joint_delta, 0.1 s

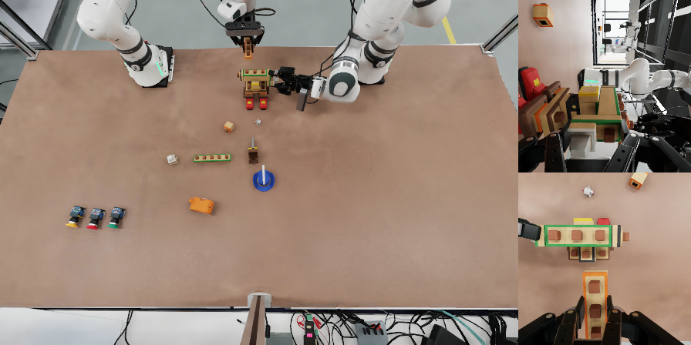R joints 78 -5 7 -137 1 135 85, 38 -34 204, 0 3 -100, 1 -100 -3, 31. L joints -35 24 -11 -156 -119 96 91, 133 54 142, -25 -97 0, 1 -1 100, 63. Camera 826 28 928, -33 -2 -94, 0 100 -2

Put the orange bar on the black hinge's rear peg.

R495531493534499490490469 L500500500500500500500460
